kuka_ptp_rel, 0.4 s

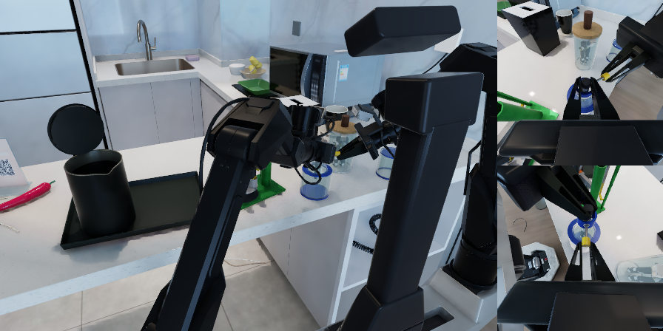R joints -2 102 -48 0 50 -52, 342 -207 125, 36 76 -53, 91 -41 4, 12. L joints -53 130 -84 -28 -1 2, 366 -153 146, 54 -77 -35, -82 -58 1, 17. Camera -278 333 533, 80 -34 -49, -39 -92 0

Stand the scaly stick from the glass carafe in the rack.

R: PTP_REL {A1 -1.90, A2 -0.41, A3 0.04, A4 2.29, A5 1.11, A6 -2.45}
R: GRIP(0.0)
L: PTP_REL {A1 -0.13, A2 -0.73, A3 -1.66, A4 2.53, A5 0.13, A6 -0.04}
L: GRIP(0.0)
